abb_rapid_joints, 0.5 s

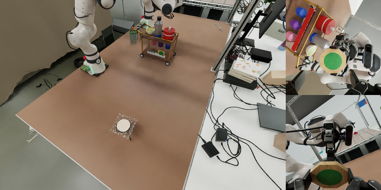R joints 11 29 44 -93 90 134 -93, 418 172 457, -22 98 -4, 86 17 -47, 70. L joints -3 -24 -5 -137 -75 103 -12, 408 232 472, 0 -93 -36, 50 -31 81, 88. Camera 825 -1088 780, -30 52 -80, 87 49 -1
T_ROB_R: MoveAbsJ [11.2,29.5,43.6,-93.3,90.4,134.1,-93.0], vmax, fine, tool0;
T_ROB_R: g_MoveTo 69.9;
T_ROB_L: MoveAbsJ [-2.7,-24.0,-4.9,-136.7,-74.8,103.0,-11.6], vmax, fine, tool0;
T_ROB_L: g_MoveTo 87.5;

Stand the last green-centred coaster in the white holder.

T_ROB_R: MoveAbsJ [1.6,22.9,40.9,-94.0,85.3,122.3,-84.8], vmax, fine, tool0;
T_ROB_R: g_MoveTo 29.3;
T_ROB_L: MoveAbsJ [-6.1,-54.3,-22.6,-153.3,-69.8,116.7,-22.1], vmax, fine, tool0;
T_ROB_L: g_MoveTo 72.1;
